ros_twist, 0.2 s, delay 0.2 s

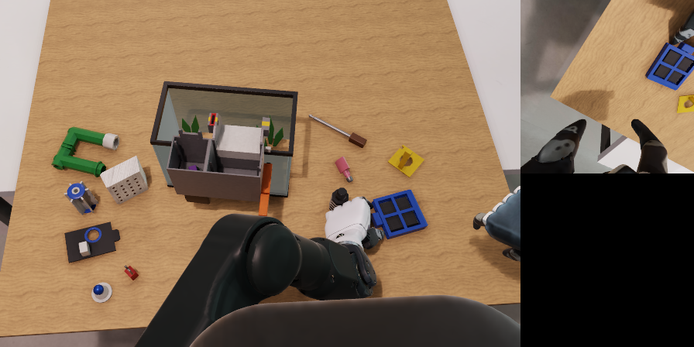R 333 -327 192, 13 -17 -98, 80 61 0, 45, tips 11 88 175, 12 148 182, -3 97 122, -22 100 124, -41 101 123. L 438 -204 20, 16 -61 -78, 97 24 1, 47, tips -10 89 176, -11 150 186, 4 98 123, 23 100 124, 41 103 123. Camera 109 34 886, 45 -2 -89, -5 -100 0

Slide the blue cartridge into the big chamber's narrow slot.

right_twist: {linear: {x: 0.000, y: 0.000, z: 0.000}, angular: {x: 0.00, y: 0.00, z: 0.00}}
right_gripper: {position: 0.050}
right_thumb: {thumb_x: 0.000, thumb_y: 0.000, thumb_z: 0.000}
right_index: {index_x: 0.000, index_y: 0.000, index_z: 0.000}
right_middle: {middle_x: 0.000, middle_y: 0.000, middle_z: 0.000}
right_ring: {ring_x: 0.000, ring_y: 0.000, ring_z: 0.000}
right_little: {little_x: 0.000, little_y: 0.000, little_z: 0.000}
left_twist: {linear: {x: 0.002, y: -0.001, z: 0.001}, angular: {x: 0.00, y: 0.00, z: 0.00}}
left_gripper: {position: 0.044}
left_thumb: {thumb_x: 0.000, thumb_y: 0.000, thumb_z: 0.000}
left_index: {index_x: 0.000, index_y: 0.000, index_z: 0.000}
left_middle: {middle_x: 0.000, middle_y: 0.000, middle_z: 0.000}
left_ring: {ring_x: 0.000, ring_y: 0.000, ring_z: 0.000}
left_little: {little_x: 0.000, little_y: 0.000, little_z: 0.000}
